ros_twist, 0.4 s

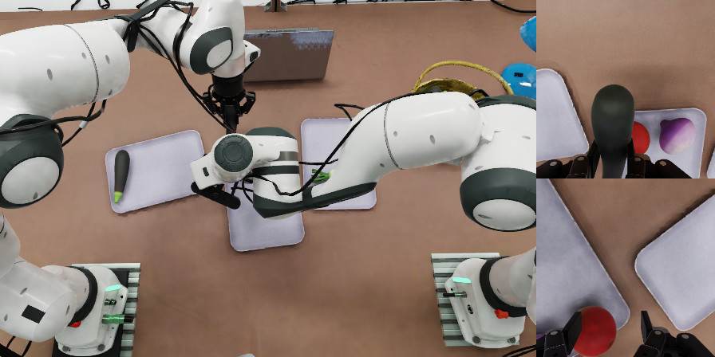R 310 156 103, 25 16 -96, 35 91 24, 65. L 444 140 161, -26 4 -97, 1 -100 -5, 32. Camera -28 45 1025, 32 0 -95, -2 -100 0

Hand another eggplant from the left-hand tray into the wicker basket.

right_twist: {linear: {x: -0.019, y: -0.098, z: 0.051}, angular: {x: -0.11, y: -0.03, z: 0.12}}
right_gripper: {position: 0.065}
left_twist: {linear: {x: -0.030, y: -0.110, z: -0.002}, angular: {x: -0.02, y: 0.01, z: -0.02}}
left_gripper: {position: 0.000}
